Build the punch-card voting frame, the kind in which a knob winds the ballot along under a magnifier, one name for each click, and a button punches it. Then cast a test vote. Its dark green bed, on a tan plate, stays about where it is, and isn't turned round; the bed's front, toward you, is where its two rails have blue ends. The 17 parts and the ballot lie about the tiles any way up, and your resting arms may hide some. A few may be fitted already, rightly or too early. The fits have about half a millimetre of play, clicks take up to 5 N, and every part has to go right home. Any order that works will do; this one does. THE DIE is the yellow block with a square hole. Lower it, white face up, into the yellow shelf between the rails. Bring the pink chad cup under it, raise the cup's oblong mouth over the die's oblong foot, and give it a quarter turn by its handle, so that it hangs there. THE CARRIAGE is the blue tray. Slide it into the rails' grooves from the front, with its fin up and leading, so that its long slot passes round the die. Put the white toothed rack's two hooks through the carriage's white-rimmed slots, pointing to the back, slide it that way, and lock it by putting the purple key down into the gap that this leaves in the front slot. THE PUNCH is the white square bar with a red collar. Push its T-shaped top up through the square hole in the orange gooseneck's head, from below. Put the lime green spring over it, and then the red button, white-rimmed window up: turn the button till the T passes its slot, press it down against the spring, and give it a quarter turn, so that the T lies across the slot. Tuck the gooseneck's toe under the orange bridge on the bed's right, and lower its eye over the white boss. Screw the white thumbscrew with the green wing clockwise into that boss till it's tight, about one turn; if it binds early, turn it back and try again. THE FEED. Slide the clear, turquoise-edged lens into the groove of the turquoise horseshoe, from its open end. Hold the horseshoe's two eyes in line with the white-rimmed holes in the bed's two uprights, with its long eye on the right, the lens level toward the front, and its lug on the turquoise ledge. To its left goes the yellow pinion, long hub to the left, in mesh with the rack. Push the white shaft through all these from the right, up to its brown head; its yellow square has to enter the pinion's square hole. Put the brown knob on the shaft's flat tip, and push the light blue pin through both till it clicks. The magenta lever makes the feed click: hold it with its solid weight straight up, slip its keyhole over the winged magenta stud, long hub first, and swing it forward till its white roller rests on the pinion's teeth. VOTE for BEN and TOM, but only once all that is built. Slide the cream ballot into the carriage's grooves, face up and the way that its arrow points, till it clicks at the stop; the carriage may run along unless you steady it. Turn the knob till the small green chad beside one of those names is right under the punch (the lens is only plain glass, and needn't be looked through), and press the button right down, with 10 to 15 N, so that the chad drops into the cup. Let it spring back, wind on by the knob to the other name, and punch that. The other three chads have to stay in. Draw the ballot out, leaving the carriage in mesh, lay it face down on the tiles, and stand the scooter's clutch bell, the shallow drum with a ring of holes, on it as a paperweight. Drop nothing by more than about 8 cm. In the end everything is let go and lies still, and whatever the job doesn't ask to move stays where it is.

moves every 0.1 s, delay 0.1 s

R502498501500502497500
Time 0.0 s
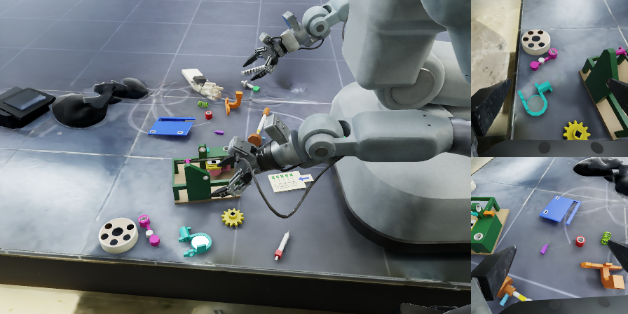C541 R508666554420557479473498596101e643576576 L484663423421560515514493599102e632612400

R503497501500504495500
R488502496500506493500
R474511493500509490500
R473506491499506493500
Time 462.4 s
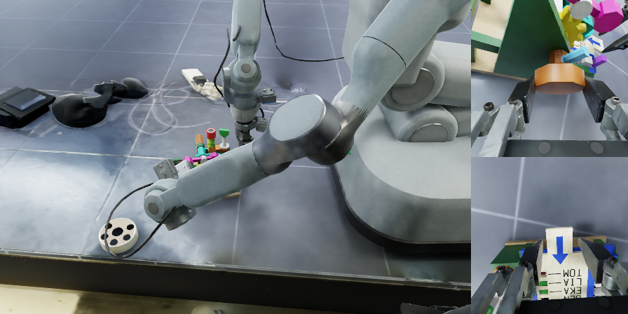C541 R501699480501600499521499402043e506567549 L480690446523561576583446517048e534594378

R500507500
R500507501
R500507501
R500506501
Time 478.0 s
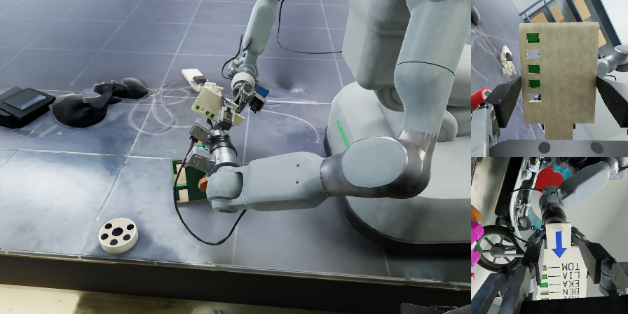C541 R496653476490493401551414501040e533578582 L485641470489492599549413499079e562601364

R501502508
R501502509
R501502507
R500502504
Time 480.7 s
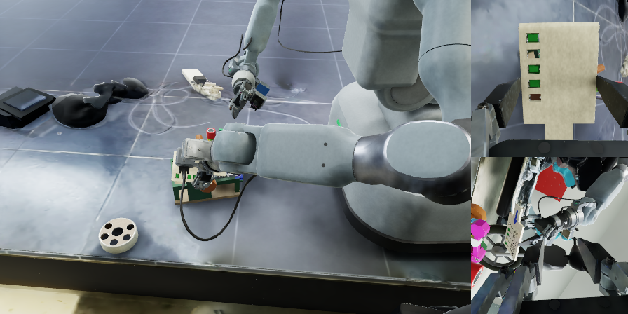C541 R496653479490493401551414501040e534578583 L469669438463574557502440580079e567585348

L492529483488495495490e483502507
L493524486490496497490
L494524487490495496490
L493530484487493495490
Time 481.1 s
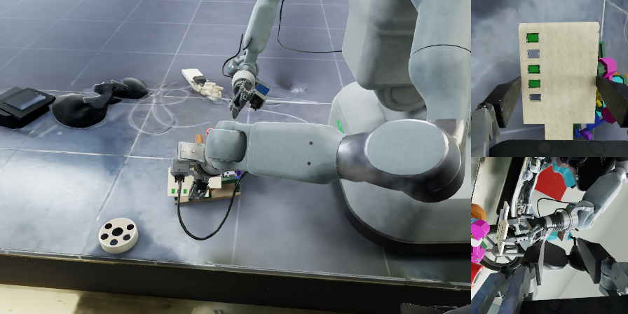C541 R496653479490493401551414501040e534578583 L466678432464583543493451587079e562587351

L494524490491495496490
L495525489490495496490e483506512
L493531483487494495490e480508517
L496524492491496496490
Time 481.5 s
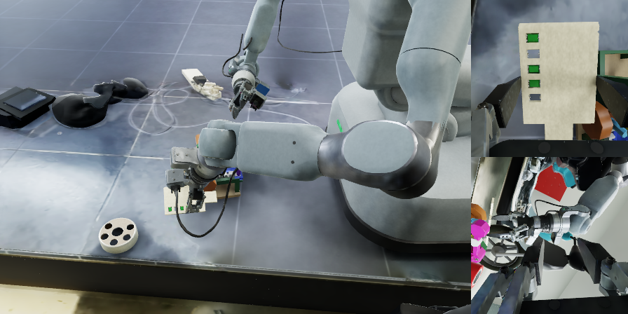C541 R496653479490493401551414501040e534578583 L462689428467591526483467593079e556592357

L497526489489495496490
L496529487487494495490
L498521495491496496490
L498518492491495497490
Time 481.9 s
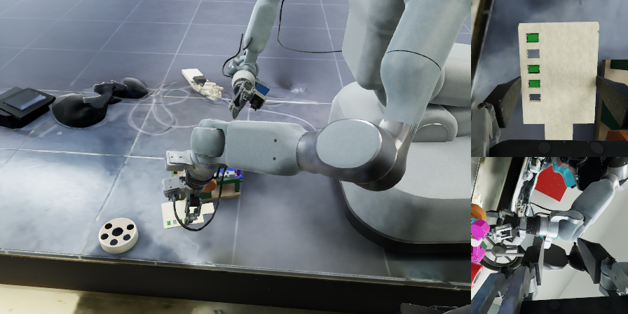C541 R496653479490493401551414501040e534578583 L460700425471595509474483595079e549597367

L498519491490495497490
L500518496492496496490
L499514493493497497490
L499511494496498499490
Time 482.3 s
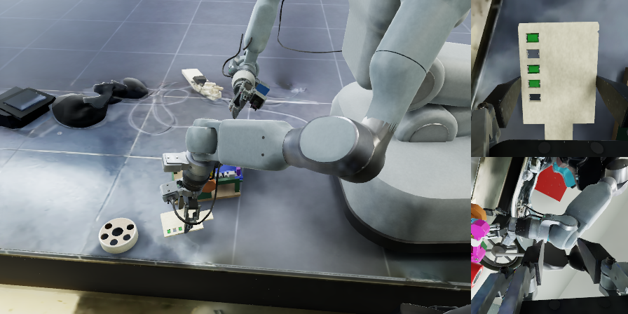C541 R496653479490493401551414501040e534578583 L459706424475597498468494595079e546600373

L501510496497499499490
L502509496
L501508498
L500508497498499500490
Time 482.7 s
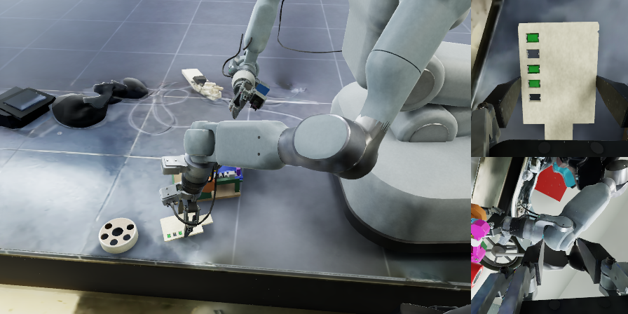C541 R496653479490493401551414501040e534578583 L459709423476597496467496594079e544601376

L501509498
L502507499
L502504497e496497500
L502502498e496497499
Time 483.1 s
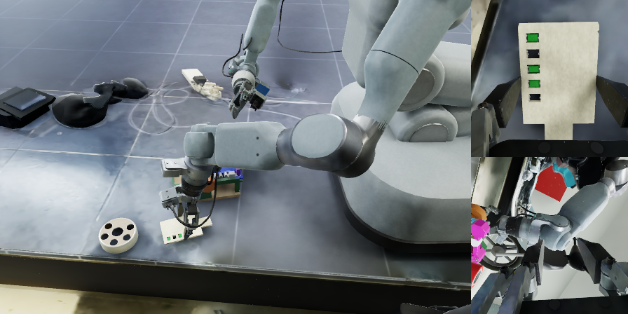C541 R497653479490493401551414501040e534578583 L459711424476597495466496594079e544601377

L500500498
L501500498
L501501498
L501501498
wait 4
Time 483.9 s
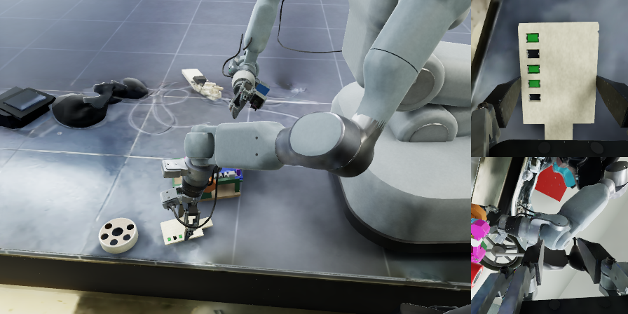C541 R497653479490493401551414501040e534578583 L459711423476597494467497594079e543601377

hold
L500504500
L500507500
L500506501
L501506501
L500506501
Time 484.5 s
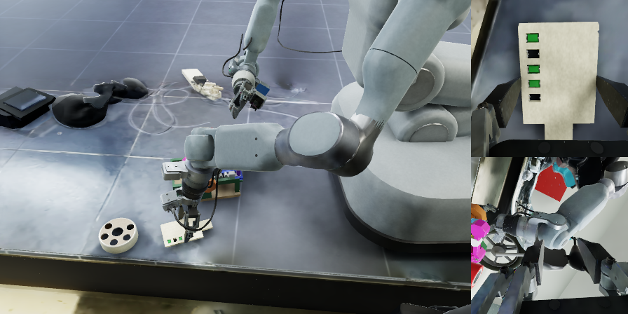C541 R497653479490493401551414501040e534578583 L459713423476597494466497594079e543601378

L501506501
L501505501
L501504501
L501504502
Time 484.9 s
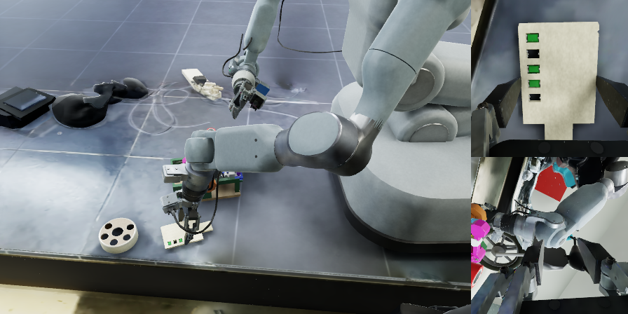C541 R497653479490493401551414501040e534578583 L459715422476597494466497594079e543602379

L500503502
L500502502
hold
L500501502
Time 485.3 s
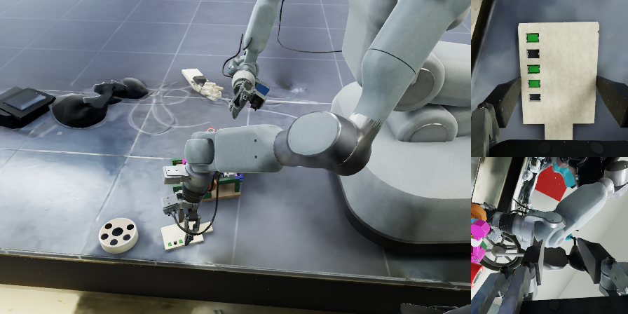C541 R497653479490493401551414501040e534578583 L459716422476597494466497594079e543602379

L501501502
L501500502
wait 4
L500500501500500500514
L500500501500500500512
L500500500500500500510
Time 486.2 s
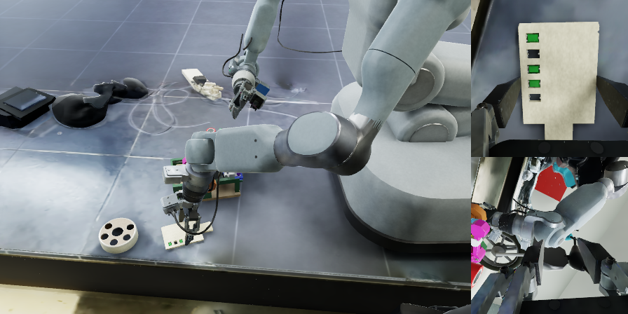C541 R497653479490493401551414501040e534578583 L459716423476597494467497594088e543602379

hold
hold
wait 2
L501495499
L502490500
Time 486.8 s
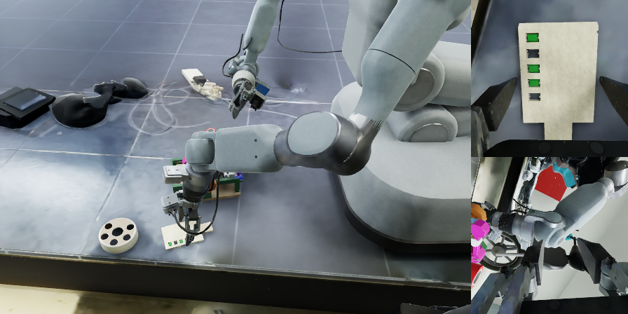C541 R497653479490493401551414501040e534578583 L459715423476597494467497594090e543602378

L503483503
L504479504
L502486504
L500495503
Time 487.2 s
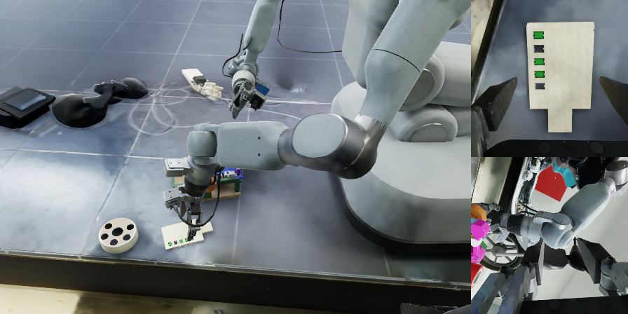C541 R497653479490493401551414501040e534578583 L461709423476597494467497594090e544600375

hold
hold
hold
L496493500500502502500
L492488500499505504500
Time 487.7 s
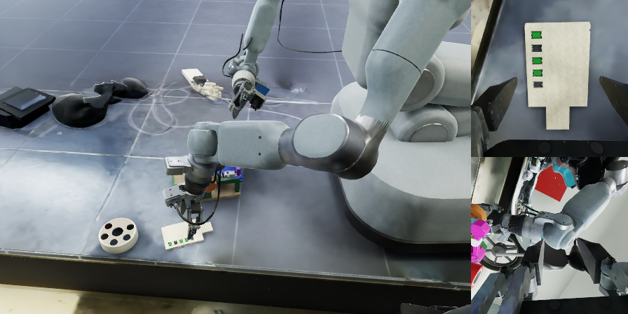C541 R497653479490493401551414501040e534578583 L460708423474596494468497595090e544599374

L479486501499508506500
L470487502500509506500
L471490498499507505500
L471494496498506505500
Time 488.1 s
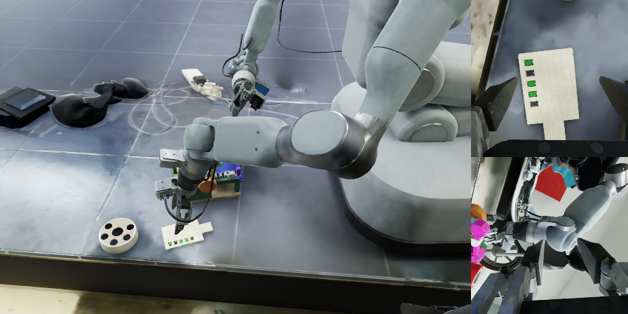C541 R497653479490493401551414501040e534578583 L451703423467594497478496598090e542597374

L468495499499506505500
L469495498499505504500
L467496496499505504500
L465498497499506504500
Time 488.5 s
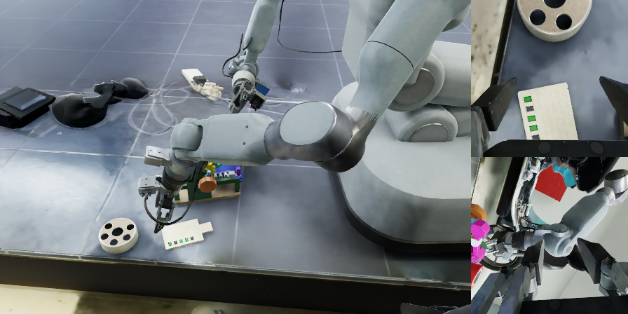C541 R497653479490493401551414501040e534578583 L437701424459591500489495599090e536595377

L468498496498505504500
L472501495498505504500
L476504497499506504500
L479504495499504504500
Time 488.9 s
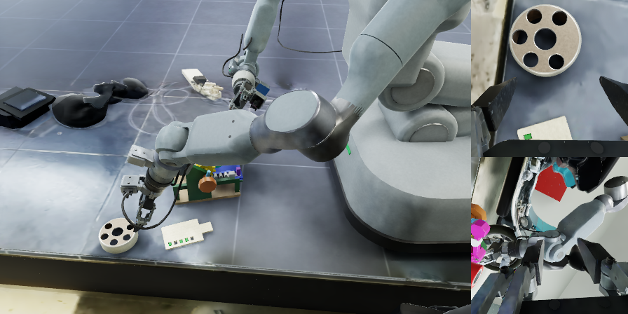C541 R497653479490493401551414501040e534578583 L427701424454589502496495600090e531593381

L483503495498503503500
L486502497499503502500
L491501498
L493503496499501501500
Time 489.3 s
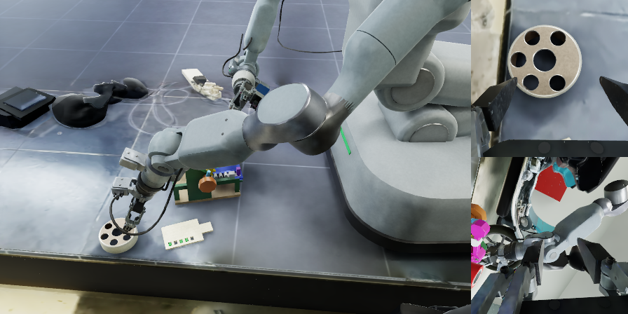C541 R497653479490493401551414501040e534578583 L422701422452587503500496600090e529593384

L494505500499502502500
L494505500
L495505499499502501500
L493505499
